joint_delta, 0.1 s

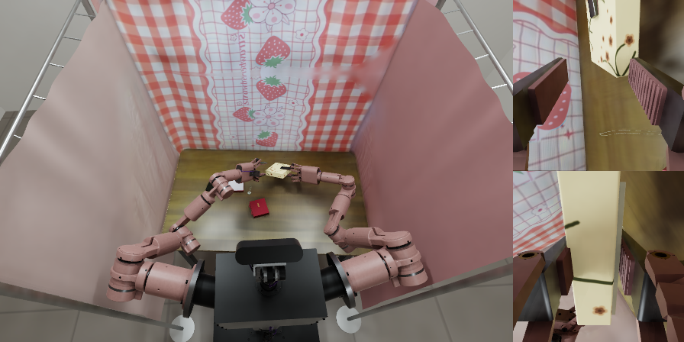R joints -63 110 150 -72 41 90 11, 567 -132 107, 43 82 -37, -52 -11 -85, 27. L joints -123 -108 123 -83 -8 59 60, 562 -29 149, 49 -64 -59, -68 15 -72, 51. Camera -191 27 1330, 53 -1 -85, -5 -100 -1

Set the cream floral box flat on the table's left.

R520504505531515476631495 L498483489476517539483507
